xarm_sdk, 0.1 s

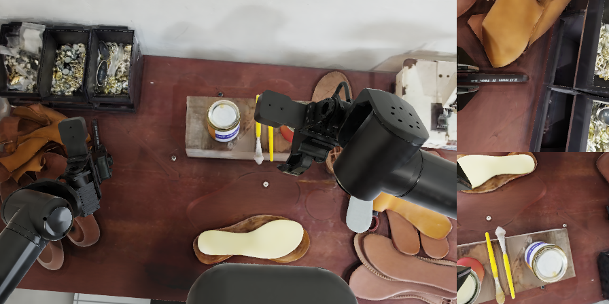R 391 -60 231, 2 34 -94, 99 -14 -3, 82. L 401 365 19, 56 14 -82, 24 -97 0, 16. Camera 153 36 1114, 24 2 -97, 7 -100 0
right.set_servo_cartesian([391.2, -60.1, 231.0, -177.9, -20.0, 81.1])
right.set_gripper_position(646)
left.set_servo_cartesian([401.4, 365.3, 19.3, -179.7, -35.0, 13.7])
left.set_gripper_position(127)

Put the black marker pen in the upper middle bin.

right.set_gripper_position(647)
left.set_servo_cartesian([401.5, 365.2, 19.1, -179.8, -35.1, 13.7])
left.set_gripper_position(0)
